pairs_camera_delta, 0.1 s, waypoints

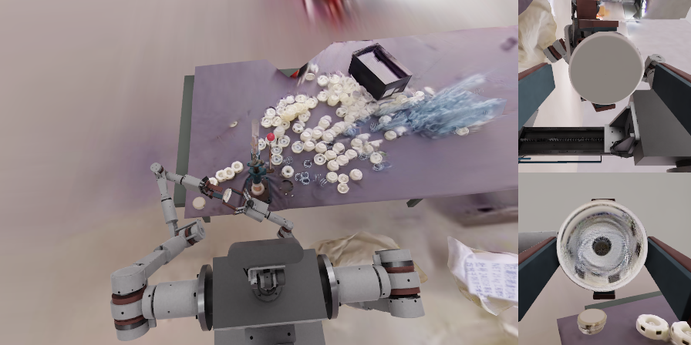R -144 105 1235, -89 -44 -10, 35 -82 46, 65. L -161 99 1240, 94 29 -19, -3 -49 -87, 77. Camera 1296, -2 -50 -87

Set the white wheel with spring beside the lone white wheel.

R: position x=+2 y=+0 z=+2 rotation rx=-0.3 ry=+1.1 rz=-0.1 grip=-41 | L: position x=+11 y=+3 z=-3 rotation rx=-0.1 ry=-0.1 rz=+0.3 grip=-2
